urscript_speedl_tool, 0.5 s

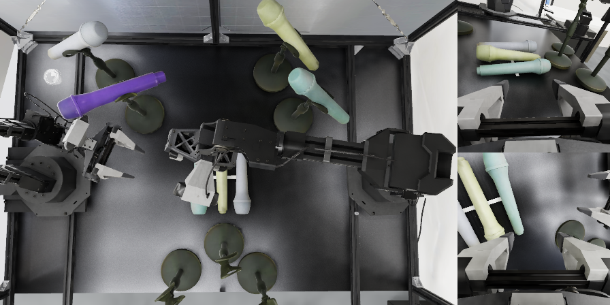R -79 743 49, -36 93 -10, -91 -32 25, 64. L -235 814 36, 92 17 -35, -30 -25 -92, 65. Camera 927, 1 100 8, 100 -1 0

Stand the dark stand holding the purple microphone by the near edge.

speedl(in_tool([-0.044, 0.018, -0.066, -0.27, 0.04, 0.14]), a=5) # right
rq_move(0) # right
speedl(in_tool([0.025, -0.103, -0.093, 0.22, 0.12, 0.16]), a=5) # left
rq_move(0) # left
